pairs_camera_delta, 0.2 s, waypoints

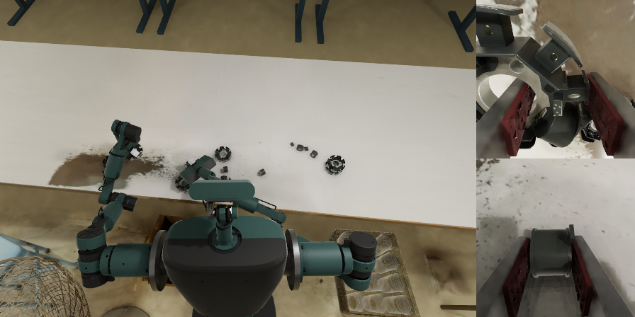R -238 27 1283, -51 -20 83, 74 -59 31, 24. L -522 -16 1269, -18 39 90, -45 78 -43, 30. Camera 1155, -1 -48 -88

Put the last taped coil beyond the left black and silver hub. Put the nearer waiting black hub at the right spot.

R: position x=+1 y=-1 z=+0 rotation rx=-0.1 ry=+0.0 rz=+0.4 grip=+16 | L: position x=+0 y=-1 z=-1 rotation rx=+0.2 ry=+0.1 rz=+0.0 grip=-30
